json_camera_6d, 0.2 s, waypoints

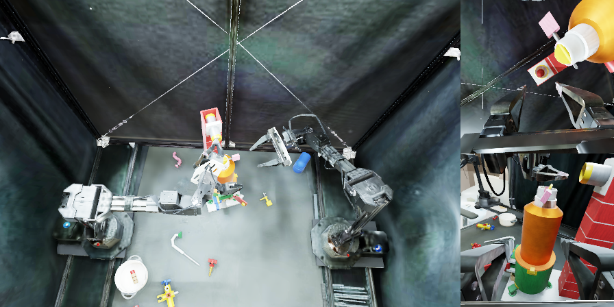R 97 13 1049, -92 37 -11, -39 -89 25, 60. L -62 -23 936, 16 -76 63, -52 48 70, 61. Camera 1226, 4 -44 -90
{"right": {"position": [0.097, 0.013, 1.049], "rotation": [0.003, -0.276, -0.961, -0.389, -0.886, 0.253], "gripper": 0.060}, "left": {"position": [-0.062, -0.023, 0.936], "rotation": [0.839, 0.441, 0.317, -0.520, 0.483, 0.705], "gripper": 0.061}}

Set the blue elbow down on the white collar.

{"right": {"position": [0.114, 0.012, 1.063], "rotation": [-0.146, -0.141, -0.979, -0.407, -0.894, 0.189], "gripper": 0.062}, "left": {"position": [-0.060, -0.020, 0.939], "rotation": [0.839, 0.444, 0.315, -0.521, 0.489, 0.699], "gripper": 0.061}}
